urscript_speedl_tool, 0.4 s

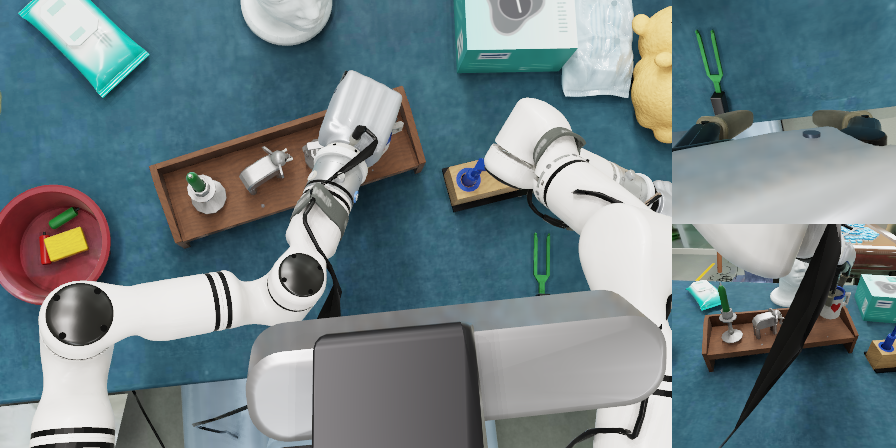R 418 959 123, -2 98 -20, 100 1 -6, 46, tips -6 65 132, -6 134 139, -13 89 82, -31 89 77, -50 95 73. L 50 949 270, 8 100 5, 38 -8 92, 51, tips -6 58 131, -5 130 138, 6 83 82, 24 84 76, 43 90 74. Camera 1111, 0 99 15, 100 0 0

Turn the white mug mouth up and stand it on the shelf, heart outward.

speedl(in_tool([0.000, 0.000, 0.000, 0.00, 0.00, 0.00]), a=5) # right
rq_move(141) # right
set_thumb([0.000, 0.000, 0.000]) # right
set_index([0.000, 0.000, 0.000]) # right
set_middle([0.000, 0.000, 0.000]) # right
set_ring([0.000, 0.000, 0.000]) # right
set_little([0.000, 0.000, 0.000]) # right
speedl(in_tool([0.009, 0.021, 0.032, 0.09, -0.07, -0.11]), a=5) # left
rq_move(255) # left
set_thumb([0.000, 0.000, 0.000]) # left
set_index([0.000, 0.000, 0.000]) # left
set_middle([0.000, 0.000, 0.000]) # left
set_ring([0.000, 0.000, 0.000]) # left
set_little([0.000, 0.000, 0.000]) # left
